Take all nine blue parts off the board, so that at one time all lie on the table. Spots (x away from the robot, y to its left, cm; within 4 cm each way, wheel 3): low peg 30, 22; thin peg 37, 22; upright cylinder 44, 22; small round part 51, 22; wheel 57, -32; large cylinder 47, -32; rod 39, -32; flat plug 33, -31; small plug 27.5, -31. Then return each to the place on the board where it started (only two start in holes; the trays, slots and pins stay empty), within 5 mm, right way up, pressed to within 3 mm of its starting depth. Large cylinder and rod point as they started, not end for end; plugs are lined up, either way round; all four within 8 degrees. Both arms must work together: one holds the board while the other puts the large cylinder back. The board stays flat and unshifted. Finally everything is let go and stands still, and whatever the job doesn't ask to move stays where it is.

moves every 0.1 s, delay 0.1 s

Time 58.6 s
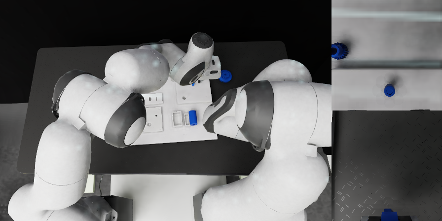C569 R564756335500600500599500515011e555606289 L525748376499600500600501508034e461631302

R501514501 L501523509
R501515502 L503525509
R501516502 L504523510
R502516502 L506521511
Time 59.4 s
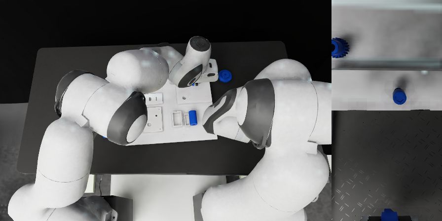C569 R564758334499600500599501514011e556607290 L523753375498600498600502508034e461634303

R501514504 L508519512
R502514504 L508516512
R502513505 L508513513
R502513505 L508511513
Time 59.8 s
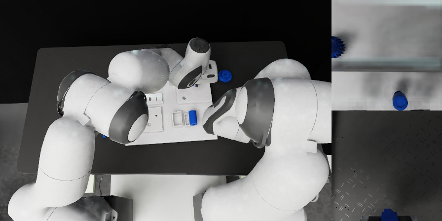C569 R564758334499600500599501514011e556607291 L523756376499600498600501508034e462636305

R502513505 L507510511
R501513504 L505508507
R501511504 L503505503
R501508504 L502501501
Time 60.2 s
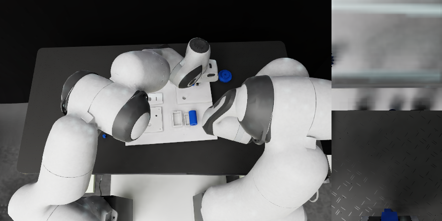C569 R564760334500600501599500514011e556608293 L525759378500600499600500507034e462638306

R501504503 L501498499
L500496498
R500498500 L499497498
R500498499 L498497498
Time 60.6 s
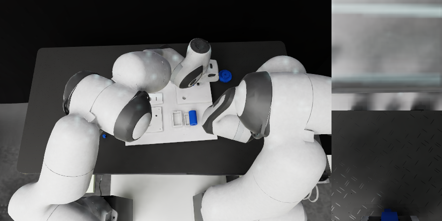C569 R564762335500600500599500514011e557610296 L526759379500600500600500506034e463639306

R500498499 L497497498
R500498499 L497497498
R499498499 L498497498
R499498499 L498497498
R499498499 L498497498
R499498499 L498497498
R499498499 L498498497
R499498499 L498499497
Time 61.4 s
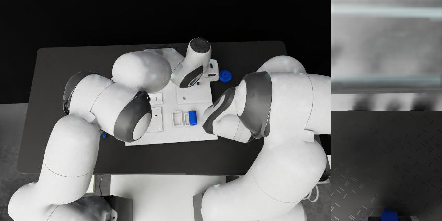C569 R564762335500600500599500514011e557610296 L525759379500600500600500507034e463639306

R499498499 L498499497
R500498499 L498500497
R500498499 L499500498
R500498499
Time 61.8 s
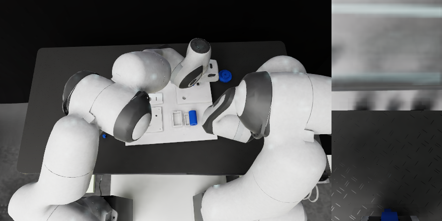C569 R564762335500600500599500514011e557610296 L525759379500600500600500506034e463639306

R500498499
R500498499
R500498499
R500498499499500500519 L500500500500499500466
R500498499499500500519 L500500500500499500466
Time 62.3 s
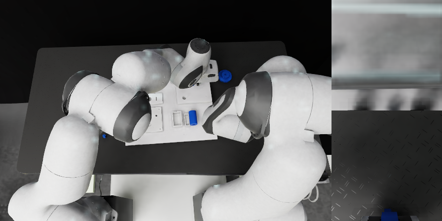C569 R564762335500600500599500514011e557610295 L525759378500600500600500506018e463639306

R500498499499500500518 L500500500500499500482
L500500500500499500488
L500500500500499500488
L500500500500499500488
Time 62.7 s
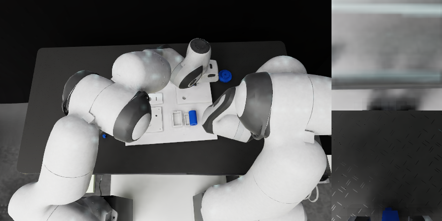C569 R564761335500600500599501514029e557610295 L525758378500600500600500507012e463639306

hold
hold
R500499499 L500496500
R500498499 L500492500
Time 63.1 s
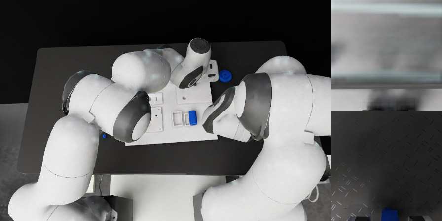C569 R564761335500600499599500514029e556610295 L525758378500600500600500507012e463638305

R500495499 L500481500
R500492499 L500471500
R499487499 L491460496
R499484499 L483452492
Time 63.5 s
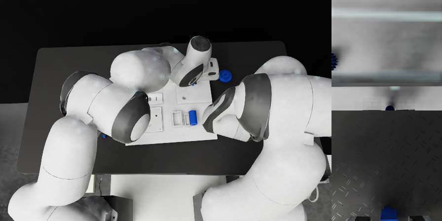C569 R564760335500600499599500514029e556608293 L525753379499600501600501507011e461634303

R499481499 L463459483
R499480498 L446468475
R496481498501501500505 L434481468497501499490
R494482498501501499505 L430489466498502497490
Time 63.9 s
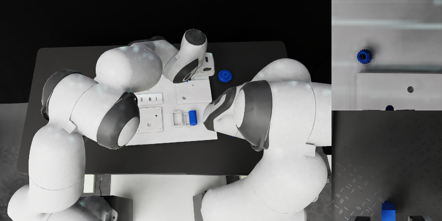C569 R564755336500600499599500515030e554605288 L513742375497600501600503509011e455624298

R490485498 L430495466499502496490
R486487499500502499500 L432497466499502496490
R484491499 L434497466500503496490
R484493500 L435496468500503496490
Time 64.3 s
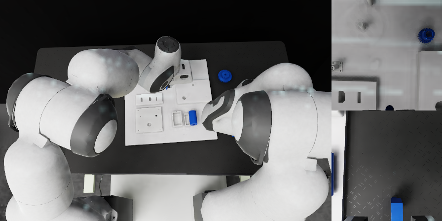C569 R561751336500600500599500513033e553603283 L493742366497600499599503510011e447615291

R484496500 L436495469501503497490
R485497500 L436494470501503497490
R485499500500501499500 L436494471501503497490
R485499500 L436494472502503497490
